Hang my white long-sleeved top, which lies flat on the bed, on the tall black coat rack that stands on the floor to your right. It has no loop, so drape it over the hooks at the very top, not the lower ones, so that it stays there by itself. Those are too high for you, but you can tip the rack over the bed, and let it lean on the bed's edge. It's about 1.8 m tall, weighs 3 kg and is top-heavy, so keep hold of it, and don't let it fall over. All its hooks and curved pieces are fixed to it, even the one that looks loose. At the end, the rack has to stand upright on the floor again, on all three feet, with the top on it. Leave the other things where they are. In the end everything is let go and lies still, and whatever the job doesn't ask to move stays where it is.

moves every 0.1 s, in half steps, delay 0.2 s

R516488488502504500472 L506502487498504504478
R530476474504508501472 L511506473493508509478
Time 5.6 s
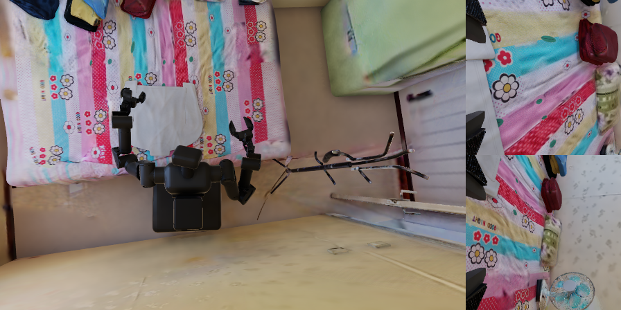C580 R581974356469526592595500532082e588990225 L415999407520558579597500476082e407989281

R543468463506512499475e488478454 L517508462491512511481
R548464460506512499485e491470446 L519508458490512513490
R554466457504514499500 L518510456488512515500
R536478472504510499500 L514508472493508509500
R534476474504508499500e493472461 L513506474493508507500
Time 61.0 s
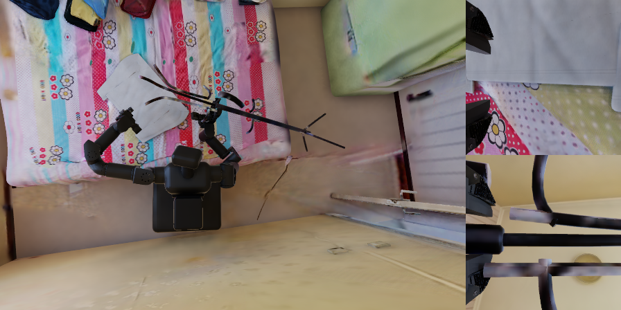C580 R552950372531411534509467406045e575999281 L391999366472591531426500433059e373932277

R498496498
R498496498
R498496498
R498496498
R498496498
R498496498
R498496498 L496512503
R498496498 L493528507
R498496498 L489554509
R498496498 L487564508500502500500
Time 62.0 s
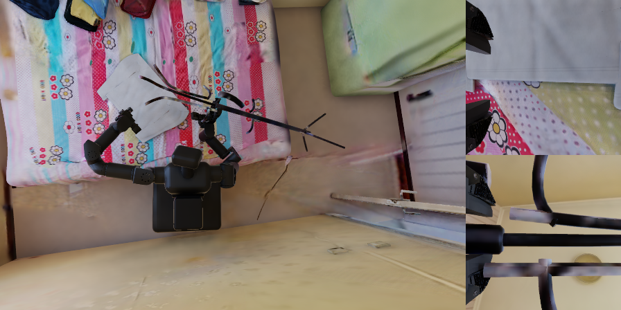C580 R552950372531411534509467406045e575999281 L390999366472591531426500433059e373932278

R498496498 L490548503
R498496498 L490540501
R498496498 L493538505
R498496498 L492538503
L494532501
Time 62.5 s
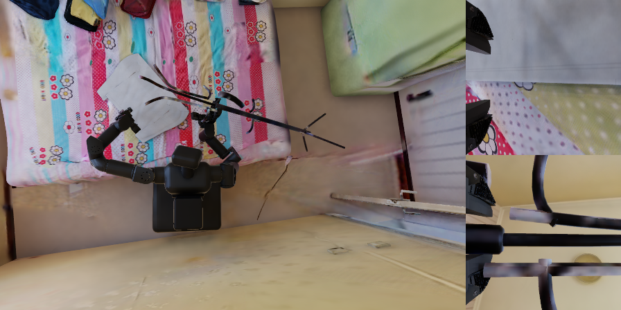C580 R552950372531411534509467406045e575999281 L387999369472591532425500434059e375934283

L496526501
L498522500
L498518500
R498496498 L498518500
L498518500
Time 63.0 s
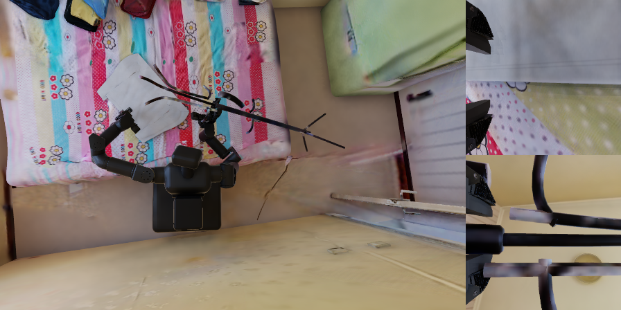C580 R552950372531411534509467406045e575999281 L386999370472591532425500434059e377936287

L498518500
L498512498
L500506498
hold
hold
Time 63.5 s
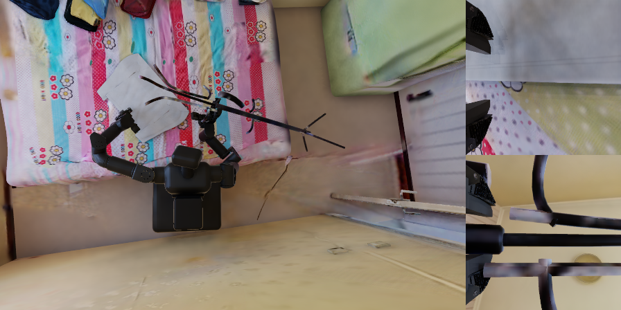C580 R552950372531411534509467406045e575999281 L385999371472591532425499434059e378937289

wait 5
L500506500
L500512500
L500514498
L498514498
L498516498
L498514498
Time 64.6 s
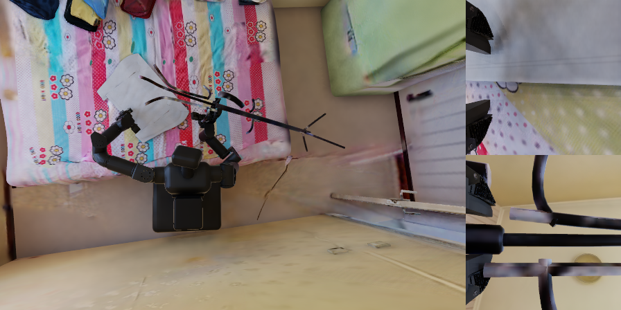C580 R552950372531411534509467406045e575999281 L385999371472591532425500434060e378937290

L501516496
L500500500
L500500500500500500500
hold
hold
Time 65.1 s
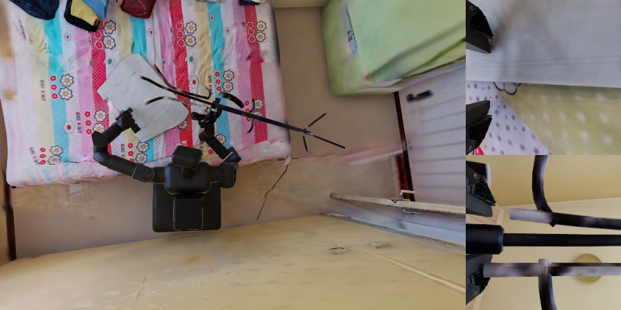C580 R552950372531411534509467406045e575999281 L385999372472590532425500434061e379938291

hold
L500502498500500500460
L500502498500500500460
L497504496498500500460
L490510485496498501462
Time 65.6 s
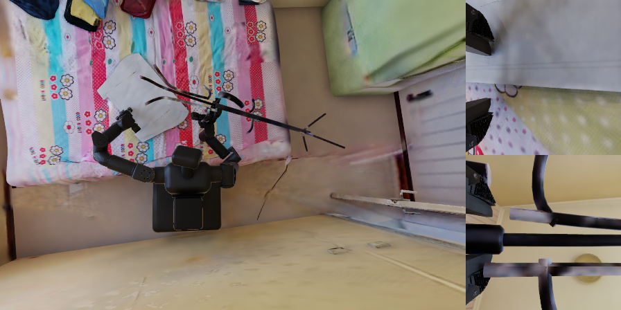C580 R552950372531411534509467406045e575999281 L386999373473590534425502434047e379938291

L489512476494498501473
L497510477494502501483
L503510478494502501492
L503510480496502499492
L502510484496502499492
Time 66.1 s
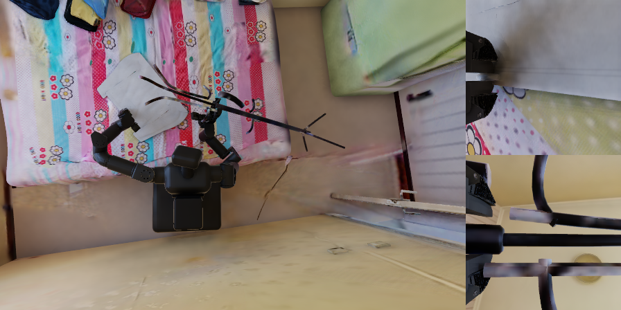C580 R552950372531411534509467406045e575999281 L385999373472590534425501433009e378937290

L502510486e505504509
L502508486e505504509
L502508486
L502508488e503506506
L500500500500500500492
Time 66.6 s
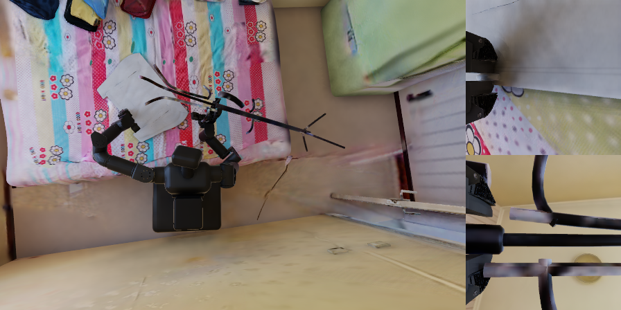C580 R552950372531411534509467406045e575999281 L385999373472590534425501434009e378937290

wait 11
L504490501
L506478503500500498492
L513456512503500494492
L516440518505500493492
L523420525509502491492
L525408527509502491492
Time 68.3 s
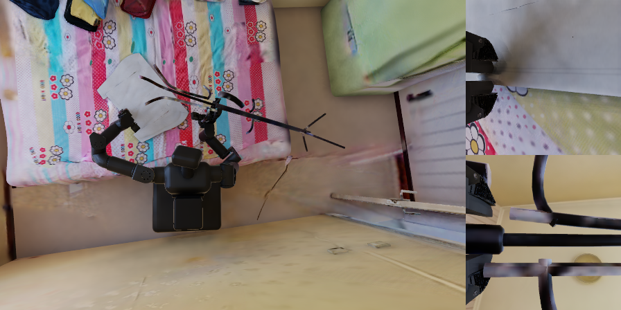C580 R552950372531411534509467406045e575999281 L386999373473590533425502434009e377935288

L522400529509500489492
L517400528511500489492
L501398522513500490492
L492398517514500488492
L478398513514500486492
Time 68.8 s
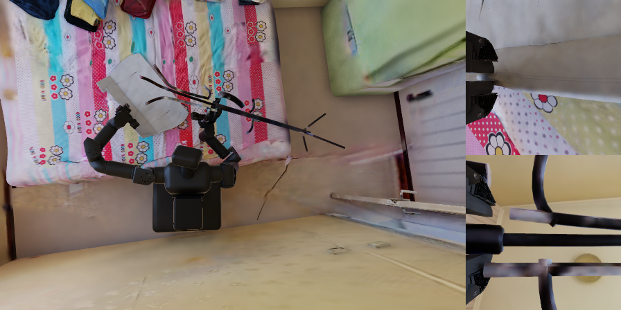C580 R552950372531411534509467406045e575999281 L391999377481590539425513435009e374931279

L472398513516500484492
L461400509516500484492
L457402509516500484492
L451402506518498484492
L449404504518498484492
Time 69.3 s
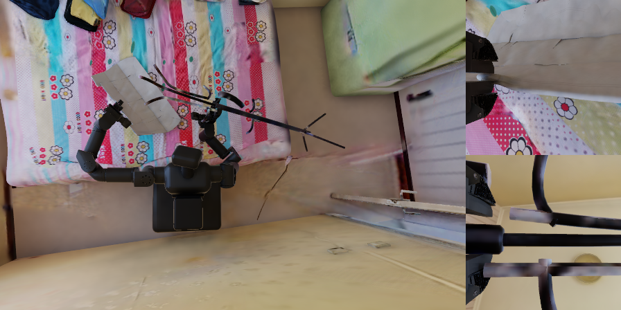C580 R552950372531411534509467406045e575999281 L384999378496587549428531438009e371931266

L445408501518498484492
L445408501518498484492
L444410499518498484492
L444408497518498482492
L442408497518498482492
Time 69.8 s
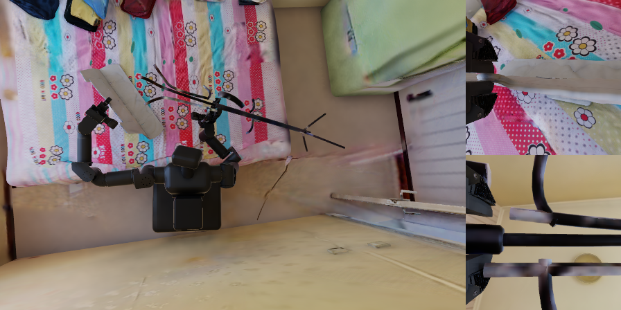C580 R552950372531411534509467406045e575999281 L374982377507580559433547443009e370932259

L442408497518500484492e499482504
L448418497516500486492e499480510
L456430498514498488492
L464442497511498489492
L470446498511500489492
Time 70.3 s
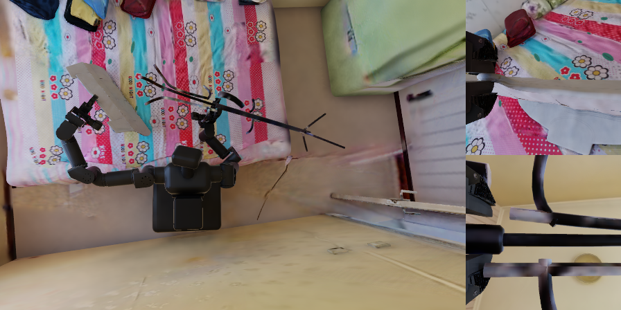C580 R552950372531411534509467406045e575999281 L361963375517570569441563450009e370930259

L478454501509500493492
L484462502507500495492
L494474503506500497492
L498484504
L500488502
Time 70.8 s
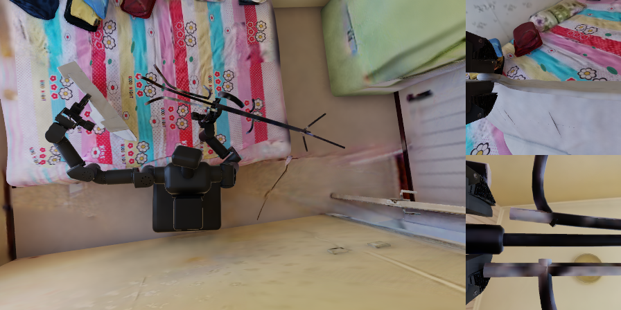C580 R552950372531411534509467406045e575999281 L355955374522566572446570453009e371928262

L500488502
L500488502
L500488502
L500492502
L500496500
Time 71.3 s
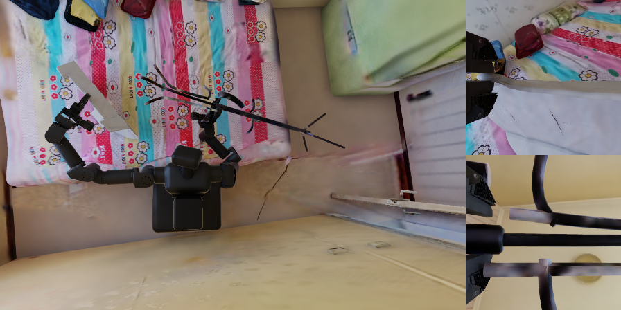C580 R552950372531411534509467406045e575999281 L355954374522565573446570454009e371928262

hold
hold
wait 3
L504486499502502496492
L506474497505504493492
L511456495508506487492
